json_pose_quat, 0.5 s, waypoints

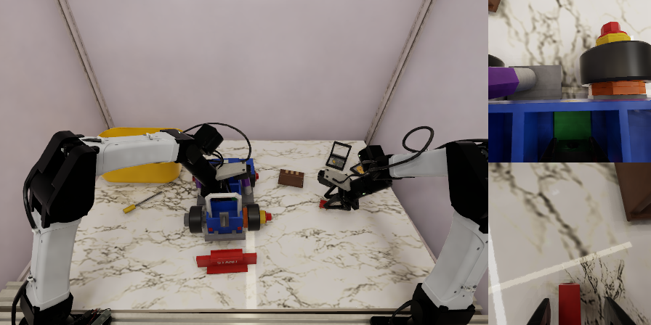R 364 -282 37, 20 62 -76, 96 -29 2, 42. L 338 46 88, 3 -52 -85, -100 -5 -1, 26. Camera -161 -1 647, 76 0 -65, 0 -100 1
{"right": {"position": [0.364, -0.282, 0.037], "rotation": [0.200, -0.752, -0.560, -0.285], "gripper": 0.042}, "left": {"position": [0.338, 0.046, 0.088], "rotation": [0.183, 0.698, -0.663, 0.199], "gripper": 0.026}}

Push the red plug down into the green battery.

{"right": {"position": [0.359, -0.282, 0.027], "rotation": [0.198, -0.758, -0.557, -0.275]}, "left": {"position": [0.338, 0.046, 0.083], "rotation": [0.182, 0.700, -0.663, 0.194], "gripper": 0.000}}
